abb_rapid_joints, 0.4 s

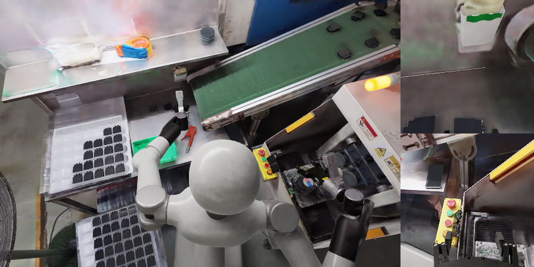R joints -71 31 83 -127 50 34 54, 252 -433 243, 76 29 -58, 37 -93 2, 69. L joints -59 18 74 -43 -85 8 34, 716 222 25, 82 16 -54, 20 -98 0, 69. Camera -117 42 1224, 47 3 -88, 5 -100 -1
T_ROB_R: MoveAbsJ [-70.9,30.8,83.1,-127.5,49.6,34.0,54.1], vmax, fine, tool0;
T_ROB_R: g_MoveTo 69.4;
T_ROB_L: MoveAbsJ [-59.3,17.8,74.5,-42.6,-85.4,8.3,34.0], vmax, fine, tool0;
T_ROB_L: g_MoveTo 68.7;

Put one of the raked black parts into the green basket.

T_ROB_L: MoveAbsJ [-60.0,14.8,74.8,-36.1,-85.1,8.4,30.8], vmax, fine, tool0;
T_ROB_L: g_MoveTo 27.7;
